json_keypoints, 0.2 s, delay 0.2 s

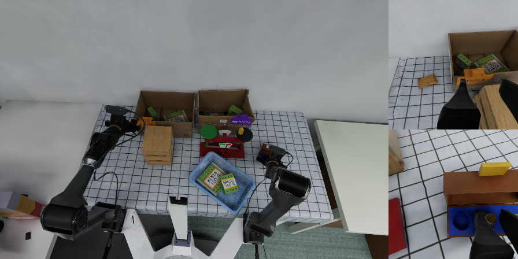R 337 -414 40, 66 -23 -72, -33 -94 1, 26. L 361 267 267, 82 -7 -57, -9 -100 0, 48. Camera -155 -40 1026, 54 3 -84, 7 -100 2
{"right": {"points": [258.4, -385.8, 125.7, 345.0, -392.1, 39.7, 330.0, -435.4, 40.0]}, "left": {"points": [263.0, 275.1, 335.0, 358.4, 232.9, 266.6, 364.2, 300.7, 266.8]}}

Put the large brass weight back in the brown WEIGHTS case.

{"right": {"points": [254.6, -374.0, 175.1, 341.1, -376.0, 88.9, 327.8, -420.1, 88.8]}, "left": {"points": [263.0, 275.1, 335.2, 358.3, 232.7, 266.7, 364.2, 300.9, 266.9]}}
